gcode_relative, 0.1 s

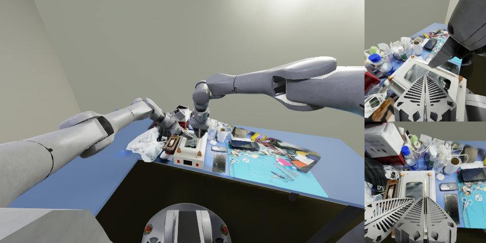R 427 -76 139, 33 -6 -94, -23 -97 -2, 6. L 436 -25 121, 21 -68 -70, -96 -29 -1, 0. Base. Camera -238 25 630, 86 1 -50, 1 -100 0

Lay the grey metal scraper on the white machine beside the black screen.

T1 G91 G1 X-0.3 Y0.0 Z-2.9 A0.0 B0.0 C0.0 S0.0
